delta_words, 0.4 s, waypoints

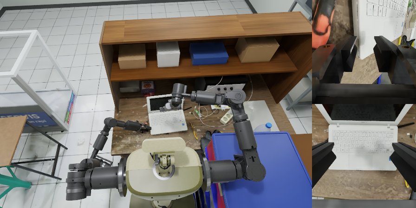R 77 1094 685, -5 91 41, 99 0 14, 72. L -87 1301 635, 78 61 12, 61 -79 6, 25. Camera 1349, -2 83 56, 100 2 0

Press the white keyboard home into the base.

R right 9 down 89 away 32 tipnear 2 ccw 4 close 59 L right 1 up 12 close 14
